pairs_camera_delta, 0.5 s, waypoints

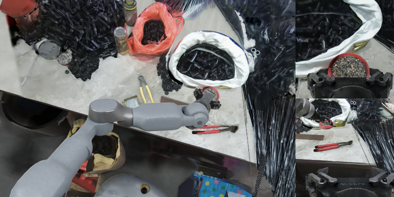R 355 365 892, 16 -55 82, 98 18 -7, 101. L 311 -18 1150, 43 -28 86, 80 57 -21, 95. Camera 1143, 0 -35 -94

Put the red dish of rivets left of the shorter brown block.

R: position x=+0 y=+0 z=+0 grip=+1 | L: position x=-185 y=-51 z=-6 rotation rx=+0.0 ry=+0.1 rz=+0.0 grip=-40
